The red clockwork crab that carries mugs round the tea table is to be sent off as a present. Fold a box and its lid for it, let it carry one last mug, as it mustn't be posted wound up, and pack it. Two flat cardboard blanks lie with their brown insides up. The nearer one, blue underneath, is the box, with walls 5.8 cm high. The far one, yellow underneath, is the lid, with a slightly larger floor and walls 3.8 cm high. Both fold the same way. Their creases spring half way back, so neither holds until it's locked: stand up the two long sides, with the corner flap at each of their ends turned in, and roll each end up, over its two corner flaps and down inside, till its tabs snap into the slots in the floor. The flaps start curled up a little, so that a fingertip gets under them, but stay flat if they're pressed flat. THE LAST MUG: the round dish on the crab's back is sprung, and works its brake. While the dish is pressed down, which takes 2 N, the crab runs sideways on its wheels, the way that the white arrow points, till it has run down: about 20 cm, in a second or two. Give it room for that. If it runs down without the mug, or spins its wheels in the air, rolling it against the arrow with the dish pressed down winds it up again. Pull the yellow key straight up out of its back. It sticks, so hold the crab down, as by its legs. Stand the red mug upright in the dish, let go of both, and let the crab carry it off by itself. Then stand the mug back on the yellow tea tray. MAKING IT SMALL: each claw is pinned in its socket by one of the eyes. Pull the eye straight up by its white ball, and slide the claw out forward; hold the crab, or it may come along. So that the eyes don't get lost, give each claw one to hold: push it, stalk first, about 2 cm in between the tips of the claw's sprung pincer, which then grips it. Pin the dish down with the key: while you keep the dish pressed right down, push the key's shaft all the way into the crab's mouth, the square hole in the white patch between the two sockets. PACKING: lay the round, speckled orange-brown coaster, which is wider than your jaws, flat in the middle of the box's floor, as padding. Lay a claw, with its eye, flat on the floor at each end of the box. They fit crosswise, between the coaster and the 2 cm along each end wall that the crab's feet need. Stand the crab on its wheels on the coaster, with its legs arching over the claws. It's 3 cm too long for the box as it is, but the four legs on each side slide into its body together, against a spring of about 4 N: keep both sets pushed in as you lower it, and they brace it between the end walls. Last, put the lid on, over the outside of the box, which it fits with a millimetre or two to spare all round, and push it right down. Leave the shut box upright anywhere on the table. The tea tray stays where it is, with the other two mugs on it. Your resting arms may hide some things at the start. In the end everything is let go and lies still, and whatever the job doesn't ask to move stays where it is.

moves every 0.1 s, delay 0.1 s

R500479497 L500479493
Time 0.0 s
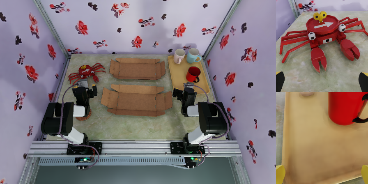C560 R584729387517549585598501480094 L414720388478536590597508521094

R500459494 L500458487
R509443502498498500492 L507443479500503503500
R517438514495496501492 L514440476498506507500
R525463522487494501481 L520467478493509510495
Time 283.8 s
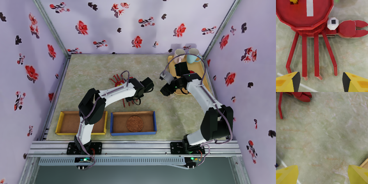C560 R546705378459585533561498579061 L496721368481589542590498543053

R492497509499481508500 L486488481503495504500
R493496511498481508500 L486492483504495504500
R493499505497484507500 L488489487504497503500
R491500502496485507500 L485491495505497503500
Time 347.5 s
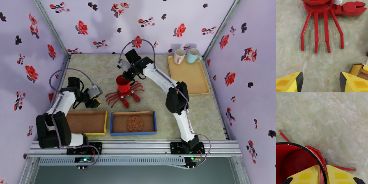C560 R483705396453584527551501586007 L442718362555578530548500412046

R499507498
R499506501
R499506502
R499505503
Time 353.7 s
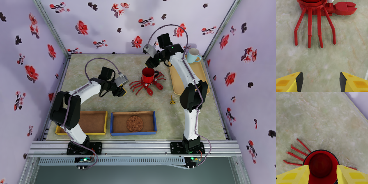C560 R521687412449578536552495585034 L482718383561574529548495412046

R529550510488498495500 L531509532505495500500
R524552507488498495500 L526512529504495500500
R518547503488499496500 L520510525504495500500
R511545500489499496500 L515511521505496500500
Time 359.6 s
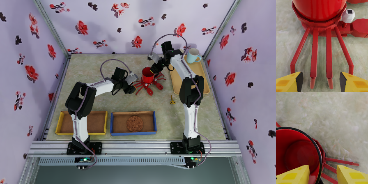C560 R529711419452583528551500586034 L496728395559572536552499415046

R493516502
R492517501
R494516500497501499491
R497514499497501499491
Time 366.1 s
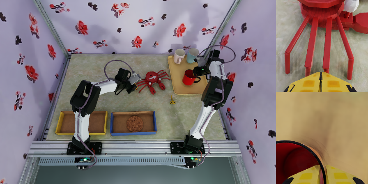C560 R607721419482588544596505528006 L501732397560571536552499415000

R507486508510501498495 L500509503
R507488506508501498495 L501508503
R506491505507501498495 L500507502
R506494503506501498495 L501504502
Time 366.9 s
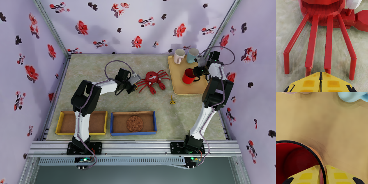C560 R607721422483584552596501529006 L501733397560572535552499415000

R506503498 L501504502
R507503498 L501504502
R506503498 L501504502
R507503497 L501504502
R506503498 L500503502
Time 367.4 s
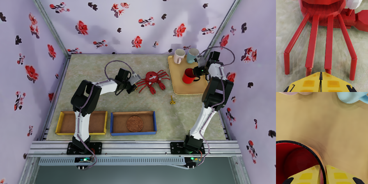C560 R607721422483584552596501529006 L501733397560572536552499415000

R507503497 L501502502
R506503498
R507503497 L501498502
R506503498 L501497502
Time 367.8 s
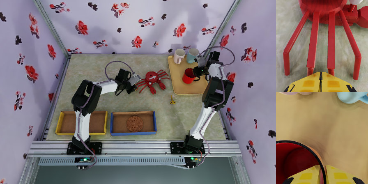C560 R607721422483584552596501529006 L501734397560572535552499415000

R506503498 L501497502
R506503498 L501497502
R507503497 L501497502
R507503497 L501497502
R507503497 L501497502
R506503498 L501498501
R506503498
R506503497
R507503497
R507506497 L500494500
R507510497 L500488500
R506510498 L500488500500500500540
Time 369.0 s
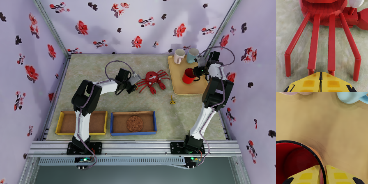C560 R607721422483583553596501529006 L501734398560572536552499415000

R506510498 L499491498499500500540
R506510498 L498493496499500500531
R507510497 L498495495498500500507
R507510497 L498495495
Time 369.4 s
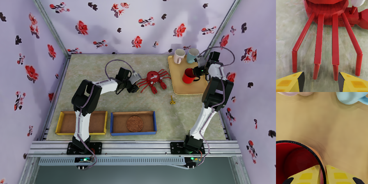C560 R607721422484583553596501529006 L502732399560571537552500415044

R507510497 L498495495
R506510497 L498495495
R506510497 L498495495
R506510497499501499529 L498495496
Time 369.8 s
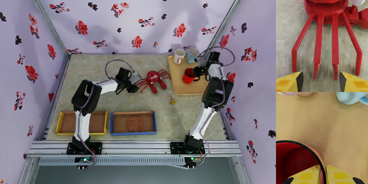C560 R607721422484583553596501528006 L501733398560572536552499415045

R506510497499501499529 L499493497
R506508496498501499521 L500492498
R506497499 L500491499
R507489500 L500491500
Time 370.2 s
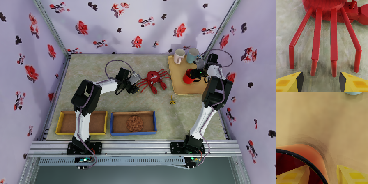C560 R607727421483584551596502528034 L501733398559573535552498415045

R507488500 L500491500
R507488500 L506491503501501499500
R506488501502500498500 L510492506501502499500
R508475494502500498500 L514493508501503499500
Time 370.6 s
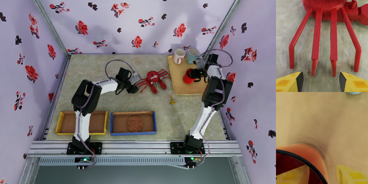C560 R607727421483584551596502528034 L501732398559573535552498415045

R509461488 L516500507500503499500
R510457485 L512511501498503501500
R509442486503501498500 L509520498496503502500
R508426489504501498500 L507523497496503502500
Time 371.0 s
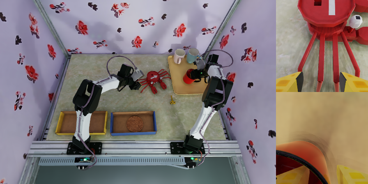C560 R608727418482586547596505527034 L506728402561570537551501414045

R507428495506500497500 L505518498497503501500
R506427495507500497500 L505516499497503501500
R496437490501506500500 L505513498498503501492
R487441488497512503500 L505512498498503501492
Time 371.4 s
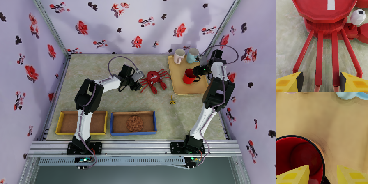C560 R609716418483586548596504526034 L507730402561571535551500414043

R480447488495517506500 L503513496498503501484
R473456486493520508500 L503513496498502501484
R470464485491522509500 L502513497498502501484
R473465485491523508500 L502513497498502501484
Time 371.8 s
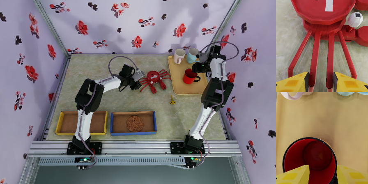C560 R603712417485589542599511512034 L507730402561571535550500414030

R476465487492524508500 L502513497498502501492
R477469487492525508500 L502513497498502501492
R476474486491525509500 L502513497498502501492
R475477487490525509500 L502513497
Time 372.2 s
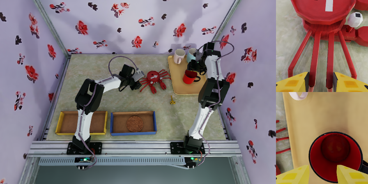C560 R593708415486593535597520487034 L507730402561571535550500413029

R475479487489525509500 L496512493
R475483488488525509500 L490512490
R475489486487524510500 L485512486
R475491484486524510500 L480512483
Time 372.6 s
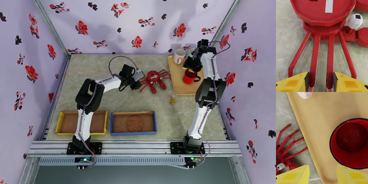C560 R585705415484594531591526467034 L508730403562570535549500413029

R475490484486524510500 L476511480497501501490
R475488485486524510500 L474510478496501502490
R474487485486524510500 L477513479495501503490
R473488484486524510500 L481517481495501503490
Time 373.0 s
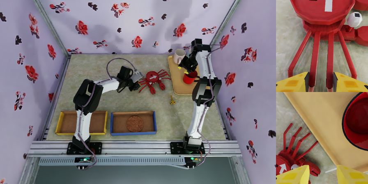C560 R577706413481596521577528443034 L504730401563568537549501413029

R472488483486524511500 L485516484495501503490
R470488483486524512500 L485516484494501504490
R469487484486524513500 L485516484494501504490
R469487484486524513500 L485516484494501504490
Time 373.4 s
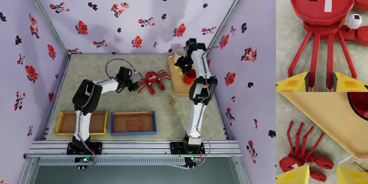C560 R569707411478596515560525424034 L504730401564568537549501413029

R468487483485523513500 L485516484494501504490
R468487483485523513500 L485516484494501504490
R468486483485523513500 L485516484494501504490
R468486483485523513500 L486515485494500504490
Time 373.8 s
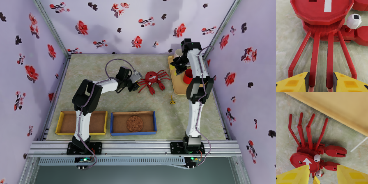C560 R561707410472595510543521412034 L504730400565567537548501412029

R468486483485524514500 L488515487494500505490
R468486484485524514500 L490514489494499505490
R468487483485524514500 L491514490494499505490
R467489483484523514500 L491515490494499505490
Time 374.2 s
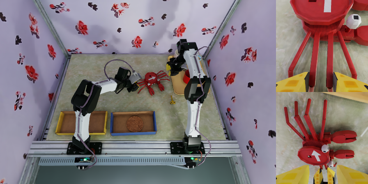C560 R552708408463593504518512402034 L503730399565567536547502412029

R467495485486522513500 L491514490494499505490
R466496490490521513500 L491515490494499505490
R474502493494516510500 L491515490494499505490
R481494498501511508500 L491514490494499505490
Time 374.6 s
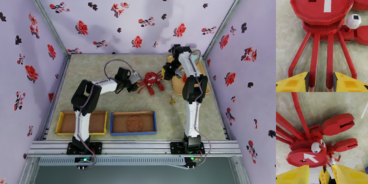C560 R545717404457590495500494400034 L503730399565567536547502412029

R487484504507506507500 L491514490494499505490
R490474505509504506500 L491514490494499505490
R491472504509502506500 L491514490494499505490
R491473502508501505500 L491515490494499505490
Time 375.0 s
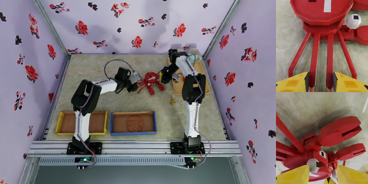C560 R542724404455589496493492401034 L503730399565567536547502412029

R491475500506501505500 L491514490494499505490
R491476499506500505500 L491514491494499504490
R492476499506500505500 L492514491494498504490
R492476498505500504500 L492514491494498504490
